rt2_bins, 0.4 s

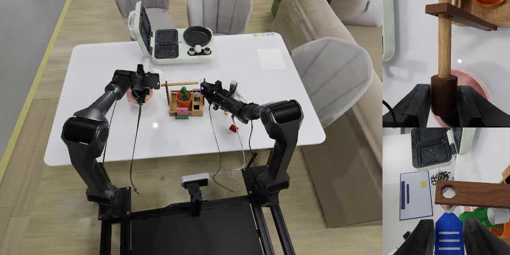R 425 -91 150, 73 67 -11, -14 -1 -99, 24. L 453 154 155, 55 -18 -82, -83 2 -56, 24. Camera -188 3 885, 50 -3 -87, -7 -100 -1

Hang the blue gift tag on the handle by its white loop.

0 128 128 128 128 128 128 202 128 121 128 128 128 128 217
